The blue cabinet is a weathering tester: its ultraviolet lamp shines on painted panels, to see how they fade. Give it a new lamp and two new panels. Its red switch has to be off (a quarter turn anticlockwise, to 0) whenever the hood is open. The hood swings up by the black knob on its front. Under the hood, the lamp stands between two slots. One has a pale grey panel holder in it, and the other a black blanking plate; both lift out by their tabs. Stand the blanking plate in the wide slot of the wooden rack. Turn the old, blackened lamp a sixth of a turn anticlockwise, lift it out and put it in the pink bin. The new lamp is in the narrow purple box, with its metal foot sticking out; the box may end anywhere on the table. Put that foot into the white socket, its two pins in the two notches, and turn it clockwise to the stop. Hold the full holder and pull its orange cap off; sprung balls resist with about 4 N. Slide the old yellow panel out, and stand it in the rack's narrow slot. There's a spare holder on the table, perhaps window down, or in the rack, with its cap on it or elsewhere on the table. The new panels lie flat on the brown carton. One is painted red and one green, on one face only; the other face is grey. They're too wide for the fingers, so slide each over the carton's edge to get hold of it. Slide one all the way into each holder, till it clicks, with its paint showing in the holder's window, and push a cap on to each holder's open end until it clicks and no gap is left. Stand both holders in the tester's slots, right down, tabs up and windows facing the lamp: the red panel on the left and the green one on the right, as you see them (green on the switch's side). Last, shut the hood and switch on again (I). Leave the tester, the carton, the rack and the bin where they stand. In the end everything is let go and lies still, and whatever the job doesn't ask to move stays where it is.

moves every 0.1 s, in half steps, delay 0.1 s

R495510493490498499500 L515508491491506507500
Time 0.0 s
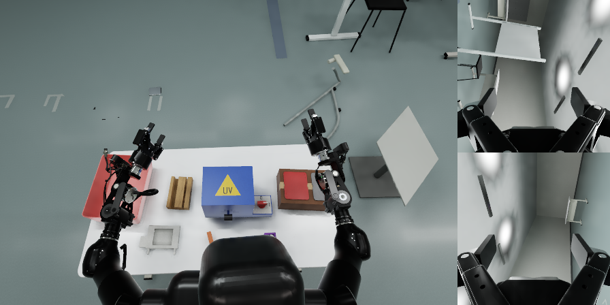C561 R578699406475478594501403478088e599715282 L434706392543486589481402493088e402714269

R489520489478496498495 L530514485485510513500
R480534476462494494486 L553524471476518524495
R473546465448492493488 L574536459465526533495
R462556454442494495484 L587534452464532539492
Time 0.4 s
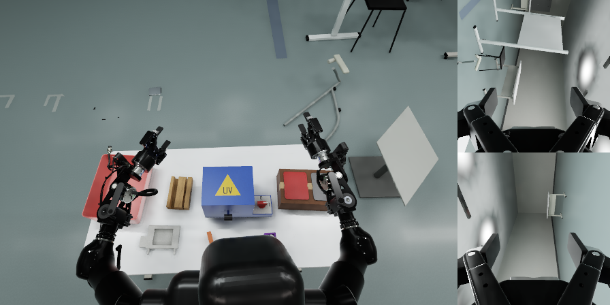C561 R574707403471501596500400501078e603714280 L442712387553506585493401511085e399711269

R457564450442498495489 L591532450466534539494
R445568445446500499484 L593534449472536540494
R443572442448502501489 L595532449478538540500
R441576442453504504485e500472518 L595532447482538539493e518444548
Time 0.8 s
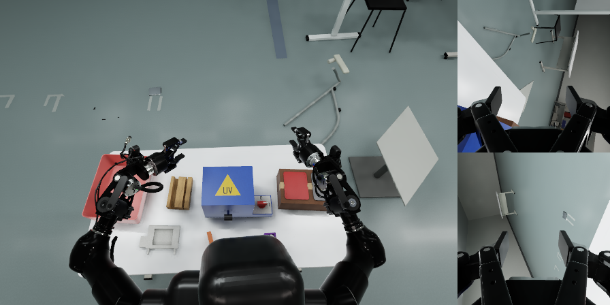C561 R565722392471541587498409542059e606710279 L460722376565542564527409532077e398701274

R439574442457506506490e508454521 L600532445486538537494e520432548
R450578435459506504485 L586530440494538540493
R454572431461504504489 L585526432500538540495
R459570420461502504489e507466509 L576524419502538540493
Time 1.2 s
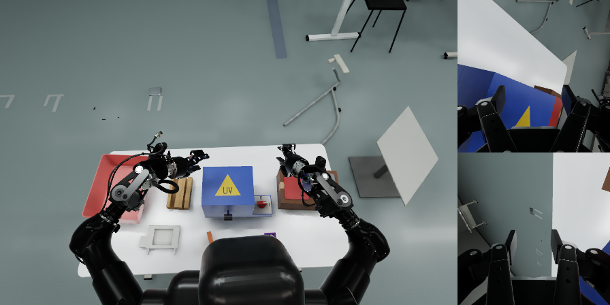C561 R553739378472565570506428569042e606703283 L479730363564565541559425528069e402689283

R468562417463500505493 L567520410506536541495e526406525
R474556411466498503500 L551514402508532541492
R475552403464496503500 L542510397508530539494
R481546400462492498500 L536510393507524537500
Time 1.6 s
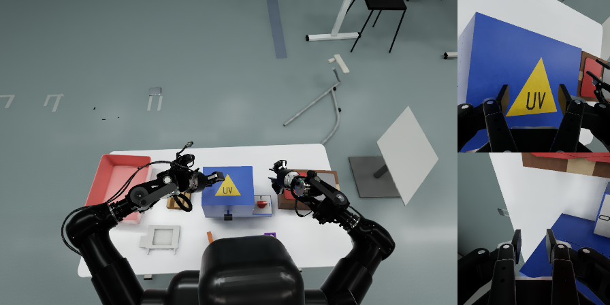C561 R546752359468581550508450586033e608698284 L490736343551581529583445510060e408671287

R487542400460488494500 L528514390504520539500
R490546411463488490500 L524530396502516540500
R489550423465488489500 L519544405498512542500
R488548461478492494500 L516570437494508542500
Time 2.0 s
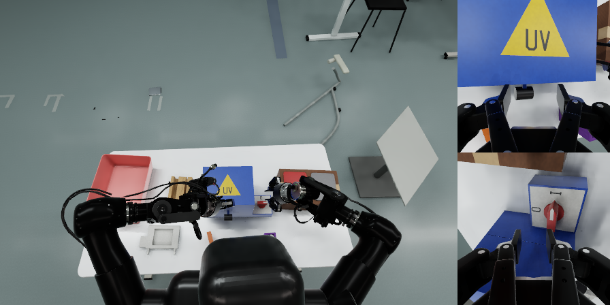C561 R542762338468592522500477597033e607688287 L495742321530592524595469500058e423654290

R488544497494496497500e474490524 L517588469494504540500
R494528503e482486516 L513576493496500524500
R500510500 L510556505499502508500
L501530506e530500499
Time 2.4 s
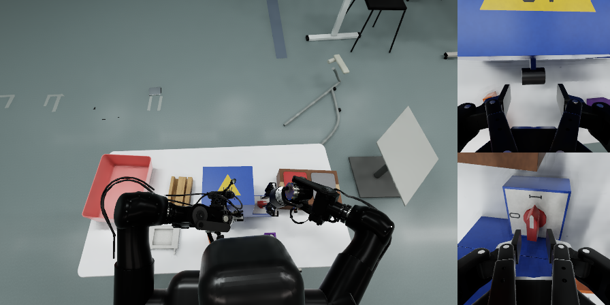C561 R540769335469594515497483599033e603685291 L498756315511597520599489499058e446650293

L498510500e523488492
L499496506
hold
hold
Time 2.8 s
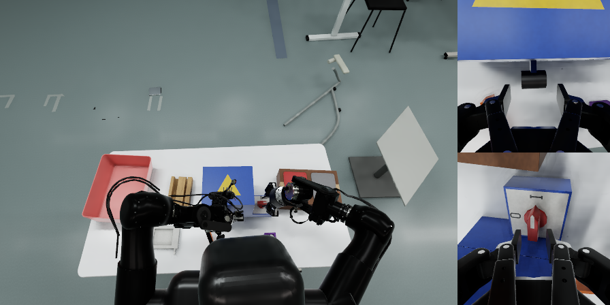C561 R540769336469594515497483599033e603684291 L498759316511597520599489499058e449651293

hold
R496512504 L500514502
R491526507 L501528506
R489536505 L501538508e530512503
R492538503e476500518 L501540508e534514501
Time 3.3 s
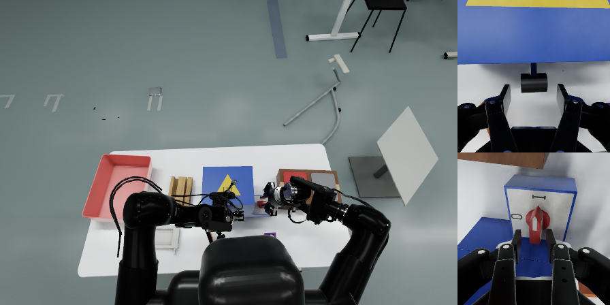C561 R539772337469594515497483598033e601685292 L498762317511597520599489499058e451652294

R496524502e481484514 L499536510500502504500
R502506502 L501536506
R500498502500500498481 L502522502
R500500500500500498481 L500508498
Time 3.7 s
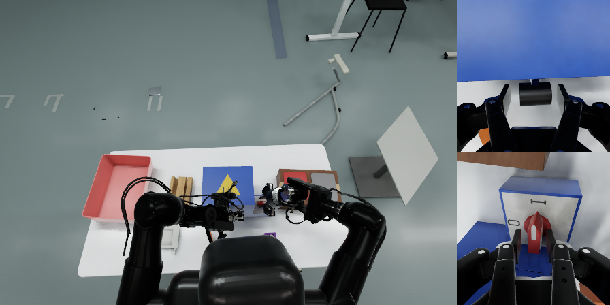C561 R538776337470594515497483599029e599685294 L498769318509598520600491498058e455656294

R500500500500500500488
hold
hold
hold
R500500502500500500506 L500500500500500500474
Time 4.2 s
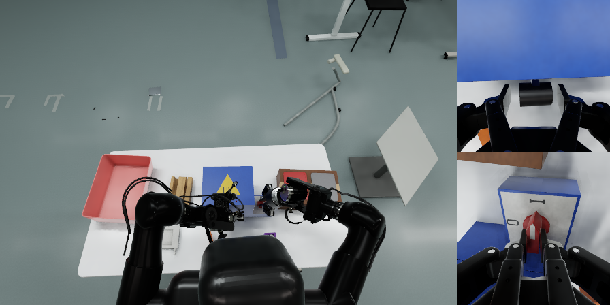C561 R538776337470594515497484599017e598684294 L498770318509598520600491499058e456656295

L500500500500500500474
L500500500500500500484
hold
L498502500500500500495
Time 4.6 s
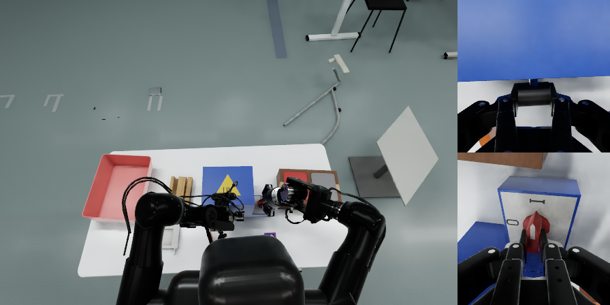C561 R538776337470594514497484599017e598684294 L499769318510598520600490498037e456656295

L498502500500500500495
L498500500500500500506
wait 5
R500500502504490498500
R500500502508480497500
R500500502515464493500
R502500502519450492500e485464509
R502498502519446490500e481460512
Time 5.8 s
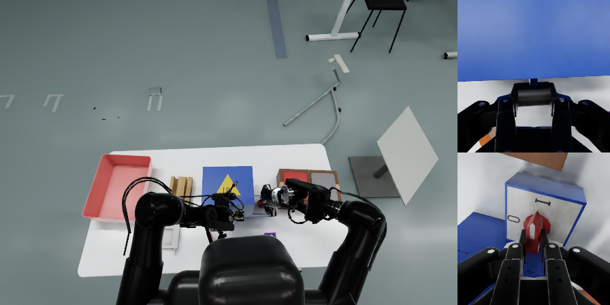C561 R538776337470594515477477595019e598682295 L499769318510598520600490498037e456656295

R502498504519442488500
R502500504519442488506
R502500504521444490500
R502498504521442490500
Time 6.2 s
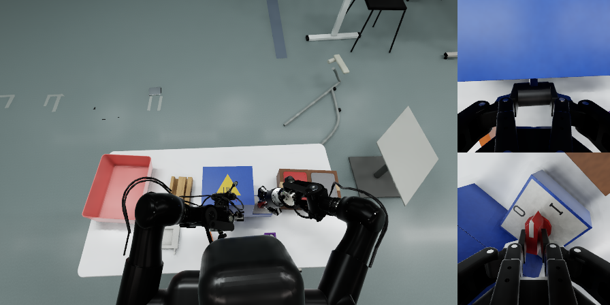C561 R538776338470594515438469572020e594676297 L499769319510598520599490498037e456656295

R502498504521442490500e477470508
R499498506521444490500e475470510
R499498506521442490500
R500498504519444490500
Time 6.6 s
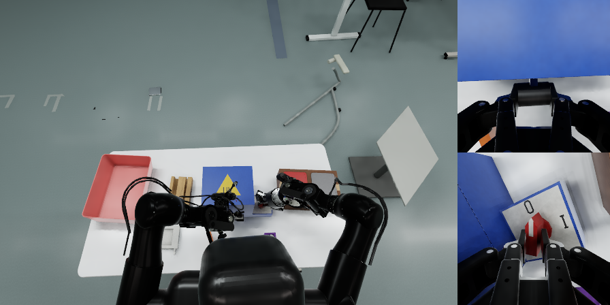C561 R537775340470594516412466533020e591672298 L499769319510598520599490498037e456656295

R500498504519448492500
R498498504515462493500
R498498504509474495500
R498498504504486498500
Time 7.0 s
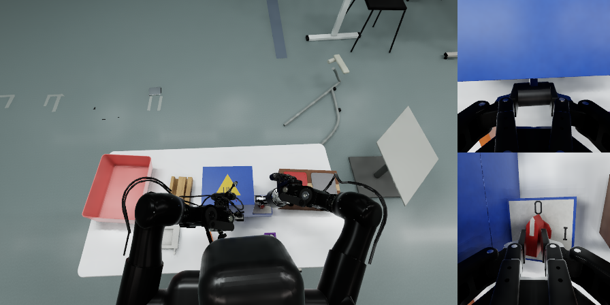C561 R536775340470594516405470499020e590671298 L499769319510598520599490498037e456656295

R498498504
R498498504
R498498504
R498498504
R498498504
R498498504
R498498504
R498498504502500500514
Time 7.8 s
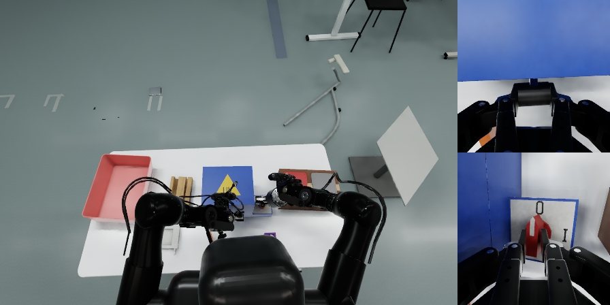C561 R536775340470594516405470495020e589670298 L499769319510598520599490498037e456656295

R498498504502500500513
R498498502502500500509
hold
hold
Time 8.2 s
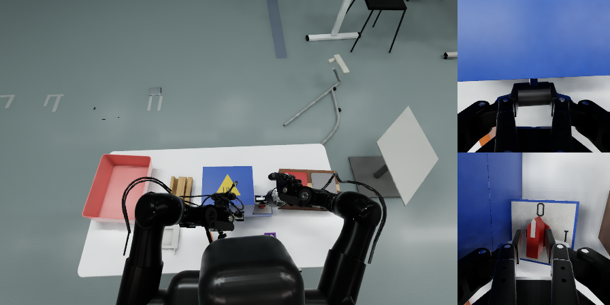C561 R536775341470594517405470495031e590670298 L499769319510598520599490498037e455656294

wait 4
R506482499 L498486502504500500500
R513464495 L498470504506500501500
R521442486502492498500 L501454508510500501500
R528428477502482496500 L503448512512500499500
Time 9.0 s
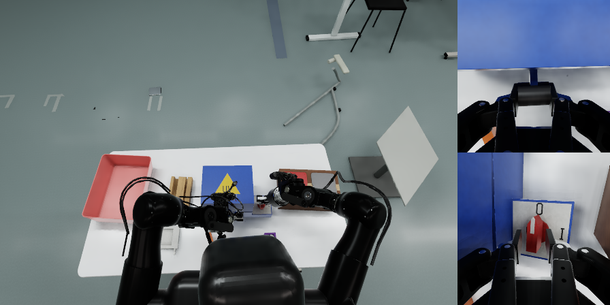C561 R538769340470594517405471493031e592667296 L498766319509597522600491498037e455653293

R526430460507462493506 L502438520514500499500
R519438446511446489506 L502428526516500500500e503446466
R502448436511442489508 L503422536518500500500e506444460
R490454435511442491505 L504422543520500500500
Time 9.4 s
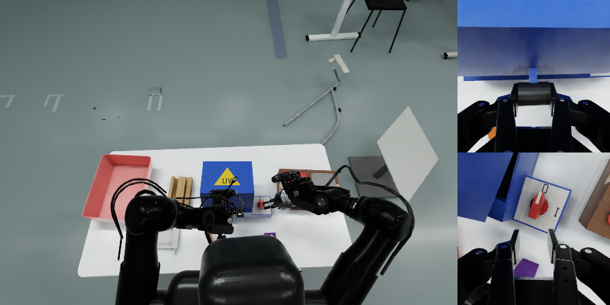C561 R541756331471595513410478462037e598657288 L498754323509594531600491497037e454645288

R485454430511440491506 L503426551520500500500
R487454428511440489500 L503428555520500498500
R495456425509440489500 L502432562522500498500e507468469
R503460422507438487500 L502434566522500500500e513474471
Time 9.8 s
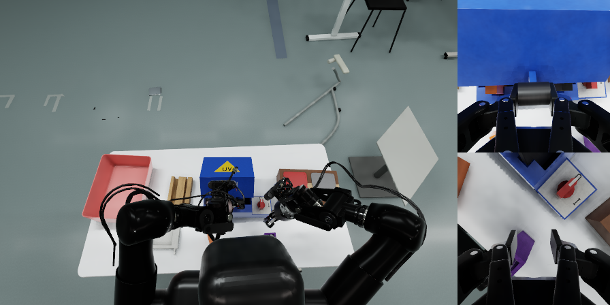C561 R538747316474596509435490425043e601651283 L498741332509590543600492496037e454638283

R509474423509442487500 L501440574522500500500
R513486425509446487500 L501448574520500500500
R509512449505466490500e488480495 L501456576520500500500
R498532480502486496500e473484513 L501462578520500500500
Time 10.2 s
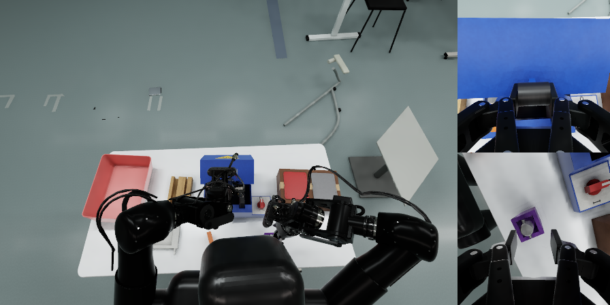C561 R538742300480598506468500405043e603649278 L498730346509583555600493495037e455635280

R503526492500496496500 L500470580518500500500
R505510494 L500476582518500500500
R502504496 L500484582518498500500
R502502496e484482498 L500490582518498500500
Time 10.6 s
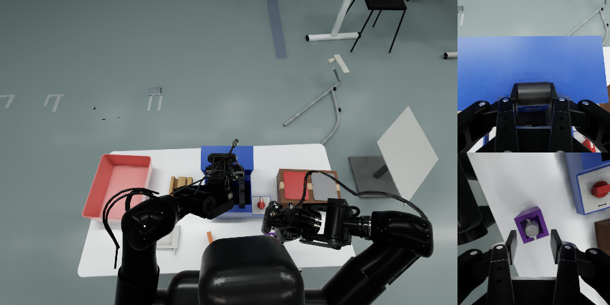C561 R538746299482598507472502404043e600646279 L498725363509575565600494494037e457639283

R502502496e482480498 L500498582520500500500
R504502498 L498504580518500500500
L500508566514500499500
L499510554512500499500
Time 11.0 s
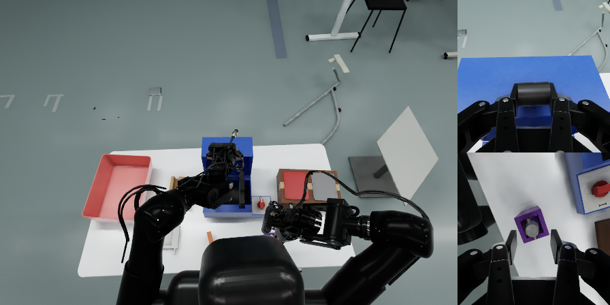C561 R538746299482598507472502404043e598644279 L497725379509566574600495493037e460647288

L500510544512500499500e492544525
Re484486498 L498512540510498501500e490544525
Re484486498 L500508522
L499502508
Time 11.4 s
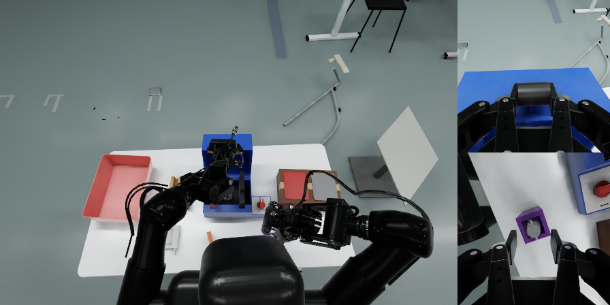C561 R538746298482598506472501404043e597643278 L497727388509561579600495493037e459654293

hold
hold
L500500502500500498518
L500500502500500498518
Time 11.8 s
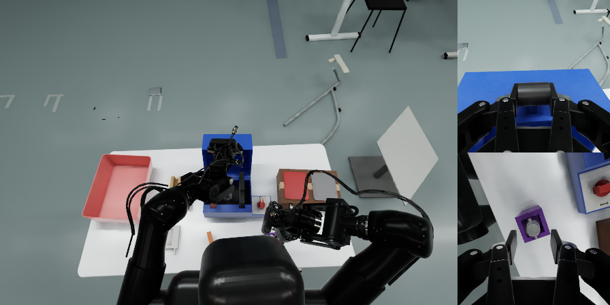C561 R539746298482598506472501404043e597642278 L497727388508561579600495493037e459655293

L502498502500500500512
L504498500
L504498500
L504498498
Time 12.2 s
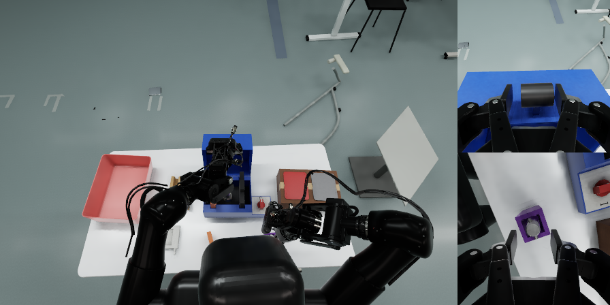C561 R539746298482598506472501404043e597642278 L496727388508561579600495494054e459655293

L506498499
L506496501
L506496501
L503486484
L501474468
L499466450498514500500
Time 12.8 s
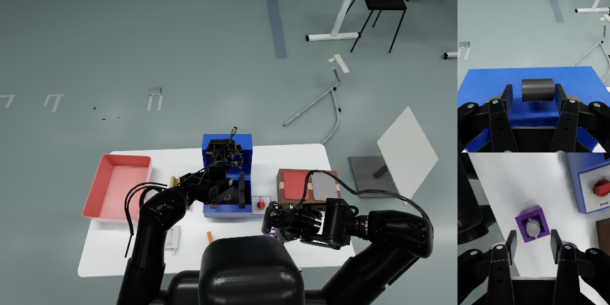C561 R539746298482598506472501404043e597642278 L496726386508561579600496494054e458653292

L498464436494526501500
L492486435489542507493
L490508441485554513493e419470484
L483528442482556516490e426488493
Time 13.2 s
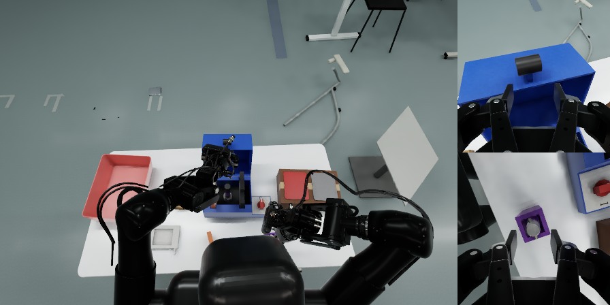C561 R539746298482598506472501404043e597642278 L496724373523567570595500469050e449643288

L487534445483556514494
L487542443482556516492
L489542445482556518494
L491544443484556519495
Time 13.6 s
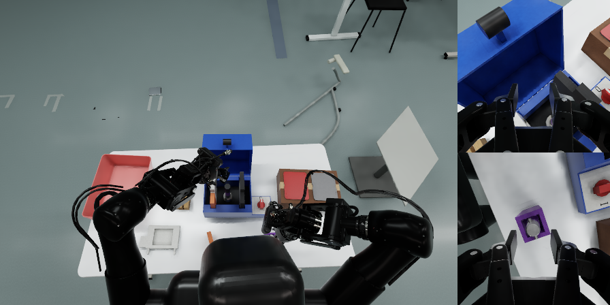C561 R539746298482598506472501404044e597642278 L493732360539579546572505431040e439642287

L491544445484556519500
L499550452482554518500
L506554462484552519500
L514552479489534511500e511552531
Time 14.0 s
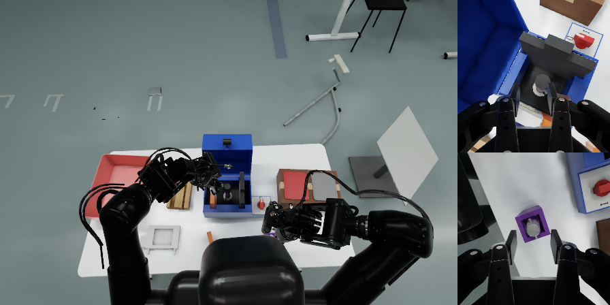C561 R539746298482598506472501404044e597642278 L492742349541589519538502407036e440647290

L520546498496514504500e500550526
L520524500
L510506497
L506498499
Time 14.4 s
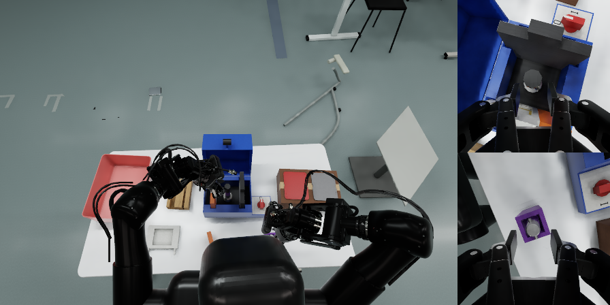C561 R539746298482598506472501404044e597642278 L494749347539591511528500404036e441654295

L506496501
L506496501
L506496501
L506498499
L506498499
L506496499
L506496499
L506496499
L506496499
L506496501
L504498500
hold
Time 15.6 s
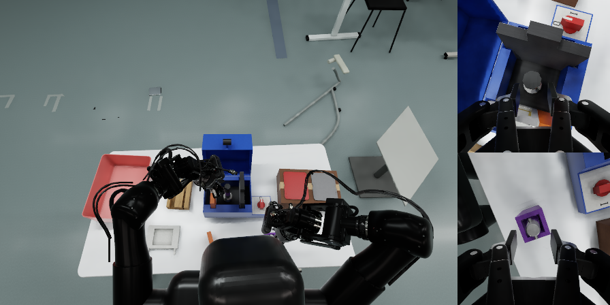C561 R539746298482598506472501404044e596642278 L494749347539591511527500404036e441654295

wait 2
R498510500 L508508501
R496520502 L512516503
R496530500498502498500 L516524505
R496534500 L518528506
